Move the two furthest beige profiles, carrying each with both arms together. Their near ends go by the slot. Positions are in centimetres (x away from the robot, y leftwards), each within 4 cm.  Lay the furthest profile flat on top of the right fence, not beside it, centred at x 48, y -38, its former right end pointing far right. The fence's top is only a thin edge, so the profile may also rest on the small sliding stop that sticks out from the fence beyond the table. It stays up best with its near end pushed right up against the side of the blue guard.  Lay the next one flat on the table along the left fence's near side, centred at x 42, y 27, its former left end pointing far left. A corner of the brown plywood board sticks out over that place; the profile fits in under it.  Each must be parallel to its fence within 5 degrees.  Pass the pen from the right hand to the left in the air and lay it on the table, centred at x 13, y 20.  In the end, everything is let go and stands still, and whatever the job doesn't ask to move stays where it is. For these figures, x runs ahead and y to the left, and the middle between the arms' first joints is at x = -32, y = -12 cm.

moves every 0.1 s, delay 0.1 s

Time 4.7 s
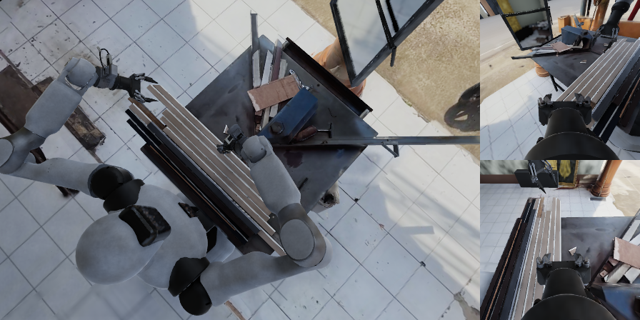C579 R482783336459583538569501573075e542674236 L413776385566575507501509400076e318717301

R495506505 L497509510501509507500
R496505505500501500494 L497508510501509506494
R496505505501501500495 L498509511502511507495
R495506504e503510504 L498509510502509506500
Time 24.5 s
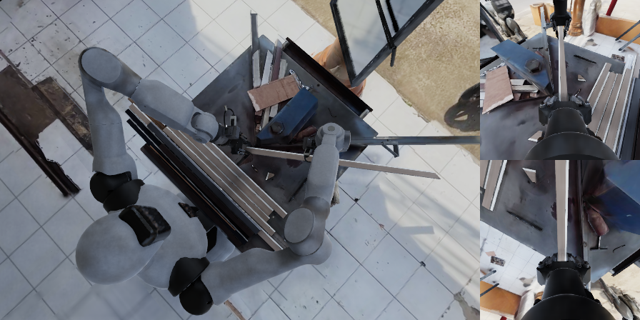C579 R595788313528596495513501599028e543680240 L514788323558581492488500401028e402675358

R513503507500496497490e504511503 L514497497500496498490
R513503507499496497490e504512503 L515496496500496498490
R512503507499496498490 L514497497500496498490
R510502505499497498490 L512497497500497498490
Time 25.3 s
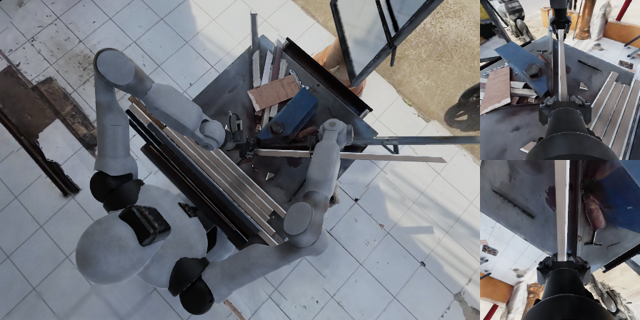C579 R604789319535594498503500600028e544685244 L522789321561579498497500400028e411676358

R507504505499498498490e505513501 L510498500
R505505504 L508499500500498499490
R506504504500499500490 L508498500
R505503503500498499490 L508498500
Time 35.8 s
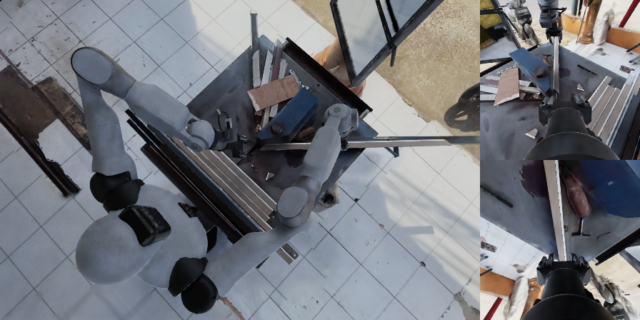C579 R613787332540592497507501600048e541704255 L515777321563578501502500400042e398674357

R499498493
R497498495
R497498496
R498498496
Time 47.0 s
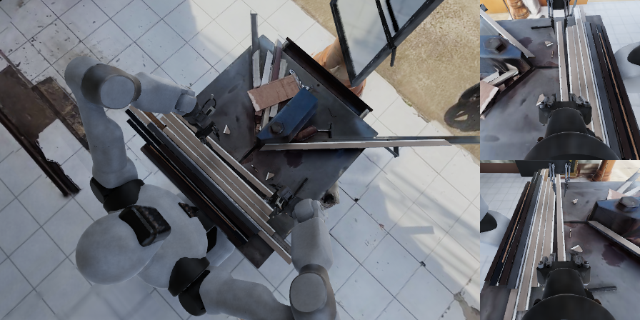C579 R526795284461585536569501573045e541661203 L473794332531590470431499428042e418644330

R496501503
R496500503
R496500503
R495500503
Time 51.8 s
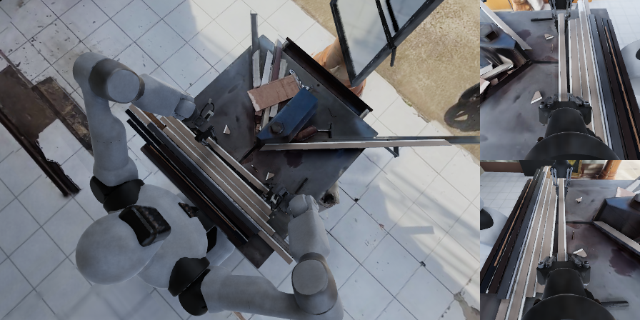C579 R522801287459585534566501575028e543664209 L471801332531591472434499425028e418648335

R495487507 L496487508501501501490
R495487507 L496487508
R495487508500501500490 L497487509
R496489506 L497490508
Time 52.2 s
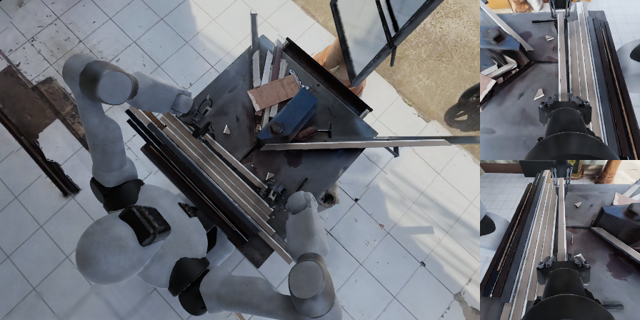C579 R520796290459585534566501575028e541661209 L469795335530591472433499425028e415645332

R496493508 L498495511502501501490
R494496510501502500490 L498498514502502502490
R493497512 L498498517503502502490
R493498512500502500490 L497499517503502502490
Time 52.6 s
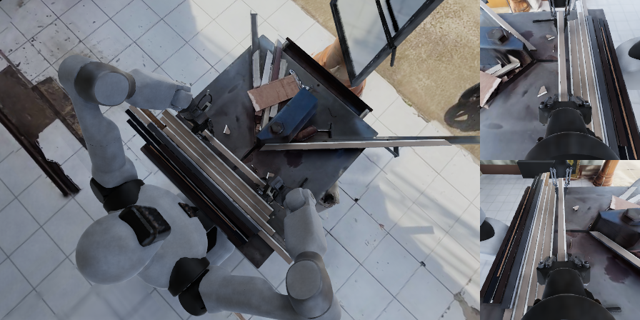C579 R518794293460584536568501573028e540660210 L468794339528592473432500427028e414644331

R493498512 L497499517502502502490
R494498513501502500490 L498499517502502502490
R494498513 L498499517503502502490
R493498512501502500490 L497499517503502503490
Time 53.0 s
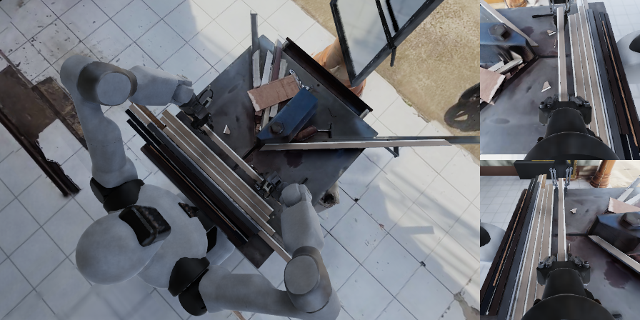C579 R515794298461584537570501571028e540660213 L467794346524594475429500429028e415645331

R493498512 L497499517502502503490e499502503
R493498512501502500490 L498500517502502502490e498503504
R494499512 L499500517503501502490
R494499512500502501490 L498500517503501502490
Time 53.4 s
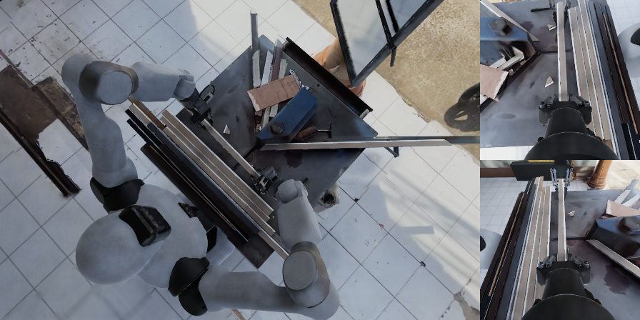C579 R513794302462584538572501570028e540660216 L466793351521595477428500431028e416645332

R493499513 L498500517503502502490
R494498513501502500490 L498500517503502502490
R494498512501502500490 L499500517503502502490
R493499512501502500490 L498500517502502503490
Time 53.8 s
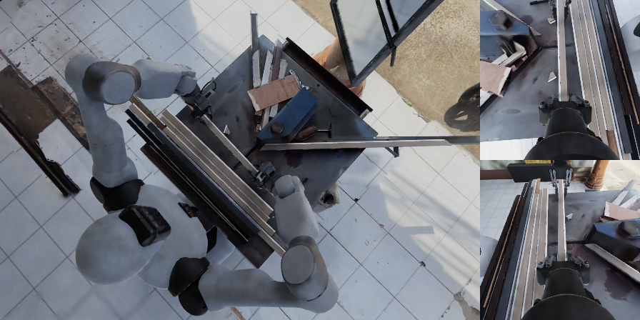C579 R511794307463584540574501567028e539661219 L465793357517596480426500433028e417646332

R495499509 L498500512e499503504
R496498509501501500490 L499499513502501501490e497503504
R495499510500502500490 L500499515503502501490
R494499513500502500490 L500499518503502502490
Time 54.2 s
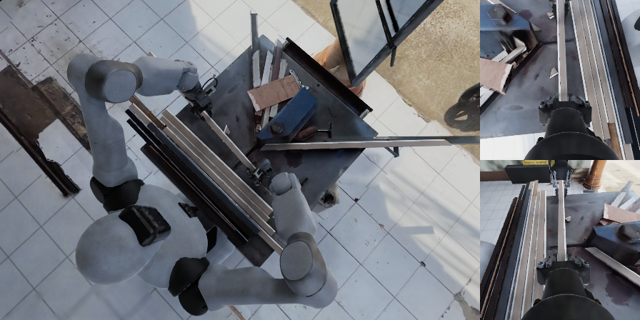C579 R509793310463584541575501566028e539661221 L464793361515597482424500435028e418647333

R494499512501502500490 L499500517503502502490
R494499512501502500490 L500500517503502502490
R493499512500502501490 L499500517503502502490
R493498513501502501490e505507503 L499500518503502502490
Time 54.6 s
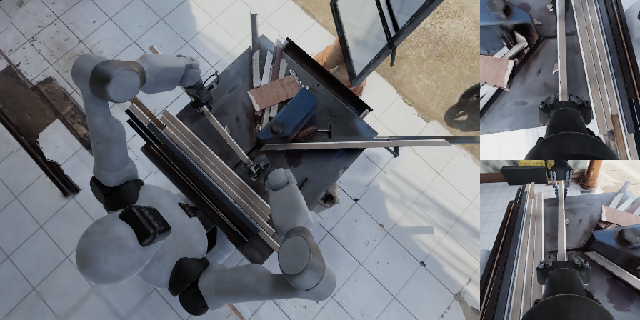C579 R507793315464583542578501563028e539662224 L464793367512598485422500437028e420648334

R494498513501502500490e506508501 L499499518503502502490
R495498508 L499499512502502502490e498503504
R496498509501502501490 L500500512502502502490e498503504
R496499511 L501500515503502501490
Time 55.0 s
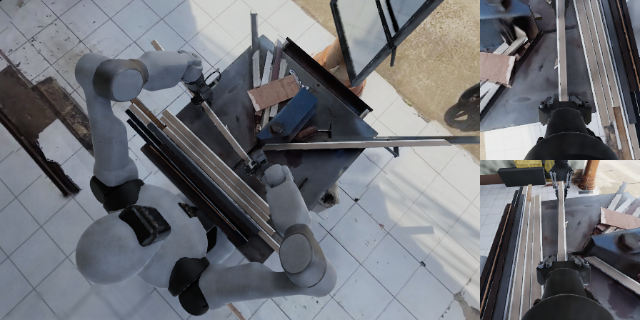C579 R505793319465583544579501561028e540664225 L463793372509599487420499440028e421649335

R495499512501503500490 L501500517504502502490
R495498512 L501499517503502502490
R495499512500503500490e505508502 L501499517503503502490
R495499513e506510502 L502500518503503502490
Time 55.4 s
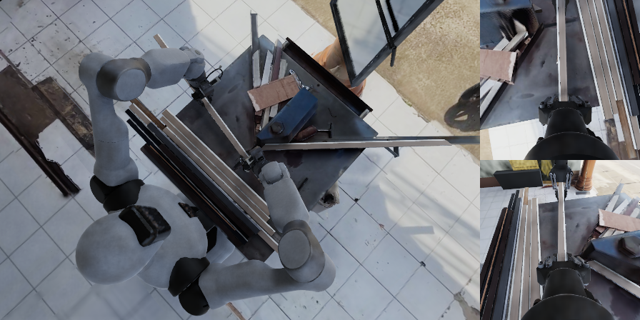C579 R502793324467583545582501558028e540666228 L463793379506599491418500443028e423650336

R495499512501503501490 L502500517503503502490
R495498512501503500490 L502499517503503502490
R496498508 L501499512503502501490e498503504
R497498509501501500490 L502500512503502501490e498504505
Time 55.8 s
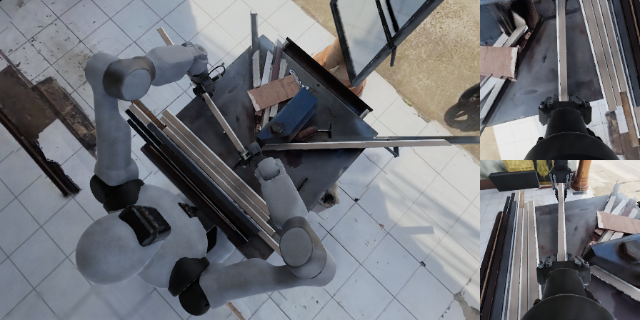C579 R501793327468583547583501555028e541668229 L463793384503600494416500446028e424652337

R497499510501503500490e506509501 L503500514503502501490
R497499511501503500490e507511501 L504500517503503502490
R496499511501503501490 L504499516503503502490
R497498512501503501490 L505499517504503502490
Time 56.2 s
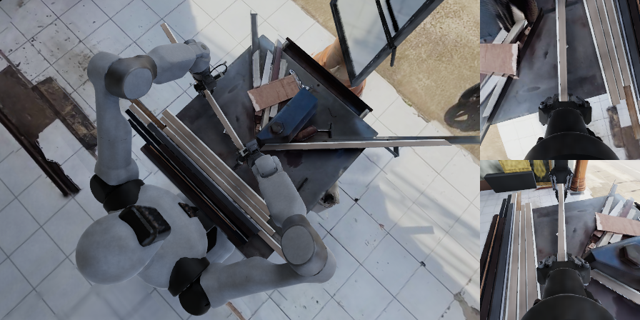C579 R500793331470582549586501552028e542670231 L464793389501600497414500449028e425653338

R496498512500503500490 L504500517504503502490
R496499512500503500490 L504500517503503502490e503506505
R496499512501503500490e506512502 L504499517503503502490e501506506
R498499508e509513498 L504499511502502501490
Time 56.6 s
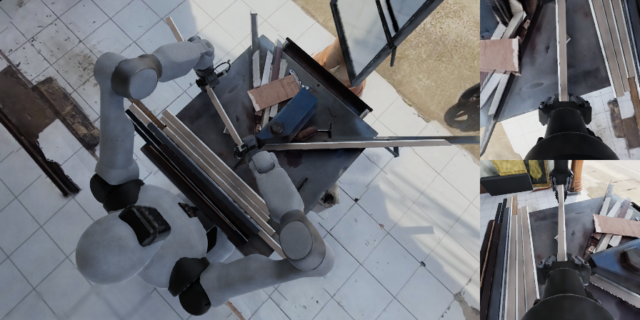C579 R498793336472582550588501548028e542672233 L466793395498600502412499453028e428655339

R498499507501502500490 L505500511503502501490
R498498509501503500490 L506500514503503501490
R498498511501504501490 L507500516504504501490
R497498511501504501490e504510503 L507500516504504501490
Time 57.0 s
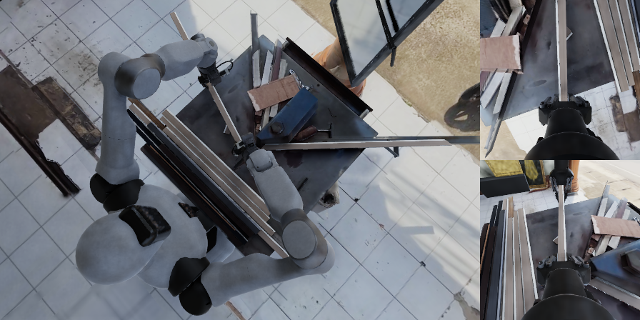C579 R497793338473581552590501544028e544676234 L467793400497600505410500456028e429657340

R498499511500504500490e505512503 L507500516504504502490
R498499511500504500490 L507500516504504502490e502507505
R498499511501504500490 L508499516504504501490e501507506
R499499509501503500490 L507500513503502501490
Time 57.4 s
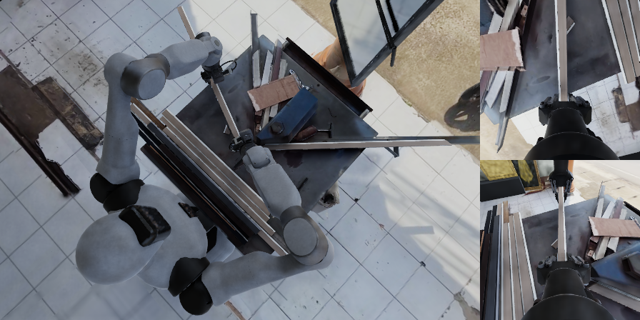C579 R496793343476581553592501539028e545679236 L470793405495599511408500462028e432659341

R499499509501503500490 L507500512503503501490
R500499510501504500490e505512502 L509499514504504501490
R499499510501504500490e506514501 L510500514504504501490
R500499509501504501490 L511500513503504501490e503508505
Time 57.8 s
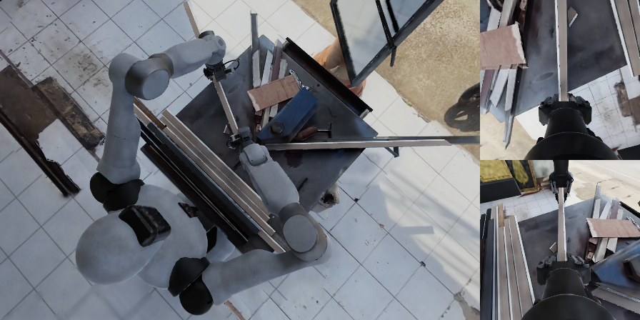C579 R496794346479581555594501534028e545681238 L473793410494599515406500466028e433661342

R500498509501504500490 L511500514503504501490e501508506
R499498510501504500490 L511500514504504501490
R498499510501504500490 L509500514504504501490
R499499507e503509501 L507500510503503501490
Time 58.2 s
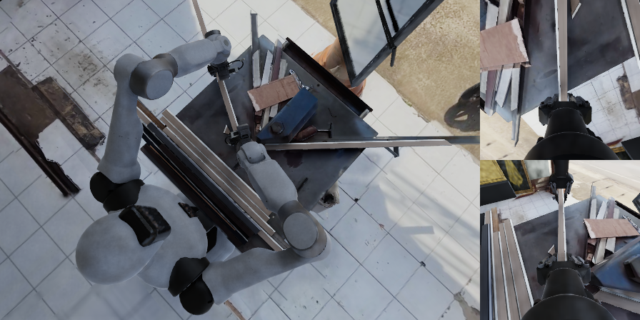C579 R496794349482580557596501529028e545684239 L476794415494598520404500472028e435664343

R500498507501503500490e504510501 L507500509503503501490
R500498508501504501490 L510500510504504501490e501506504
R500498509501504500490 L512500512504504500490e500507505
R500499509501504500490 L512500512503504500490
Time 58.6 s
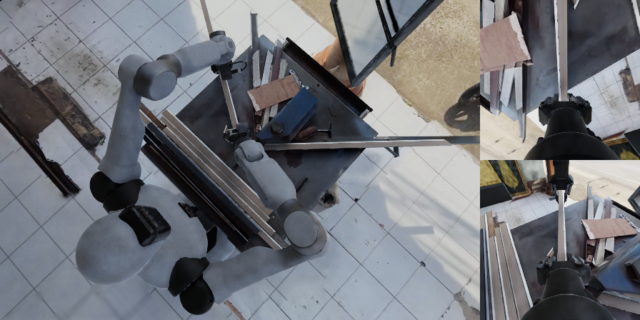C579 R496794352485580558597501524028e546687241 L480794418494597524403500477028e437666344

R500499509501505500490 L511500512504504501490
R500498509501505500490e502511504 L512500513505505501490
R500498508500504500490e503513502 L510500511504504500490
R500499508500504501490 L510500510503503500490e500507505
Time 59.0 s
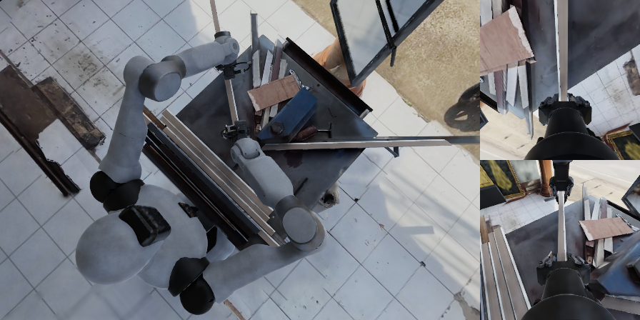C579 R496794355489580559599501517028e545690244 L484794423495595530401500484028e439669345

R501500509501504500490 L512500511504504501490e500508505
R502501509501504500490 L514501511504504500490
R502500508501504500490 L513502510504504500490
R502500509501505500490e502513504 L513501511504504500490
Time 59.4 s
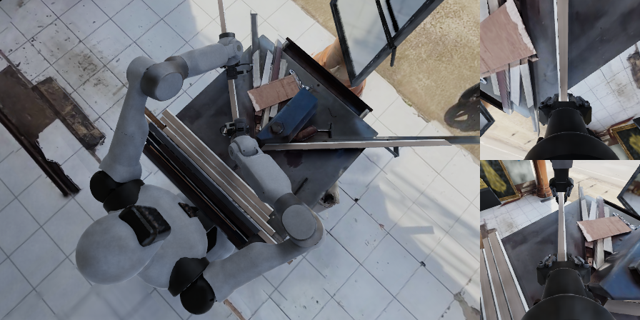C579 R496795358492580560599501512028e545693245 L488795426496594534401500489028e440671346

R501500509501505500490e502515504 L513501511504504500490
R500499507501503500490 L508501508503503500490
R503501506501502500490 L509502507503502500490e499508506
R505503507 L511504508503502500490e500511507
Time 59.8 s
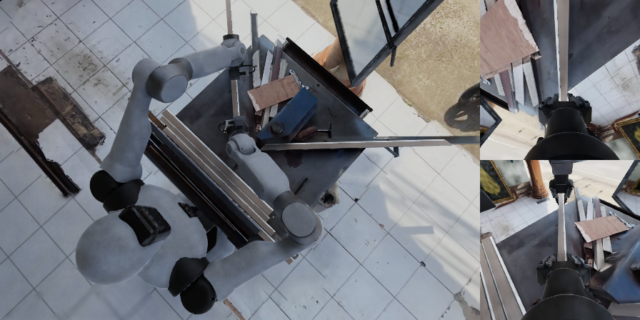C579 R497796361495579561600501507028e546697247 L493796429497592539400500494028e443674346

R506506507500502500490 L512507508502502500490
R505505506e503515501 L510506507
R506506506500502500490e504517500 L511506507502501500490
R507506505 L511506506
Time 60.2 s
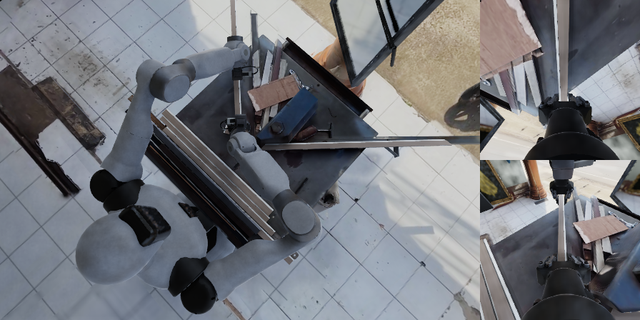C579 R499799363496579561600501504028e546700248 L496799431498591540400499496028e444678348

R507506505 L510506506e501512506
R506503504 L507503505501501499490e497509506
R506502504 L507502505
R506502505e502508499 L507502505
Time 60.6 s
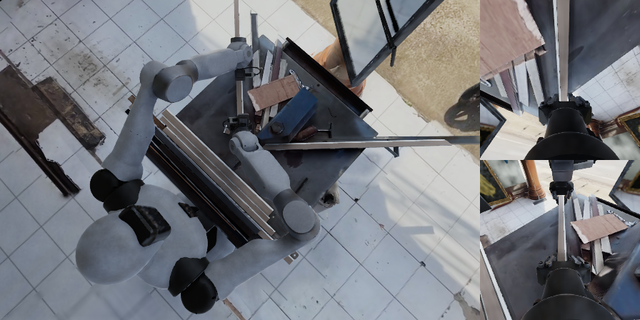C579 R501800365497579561600501504028e546703248 L499800433499591541400500497028e445682349

R507502505e502509499 L508502506
R506501504 L508501505
R506500504 L508499505
R506500504 L507499505e499508504
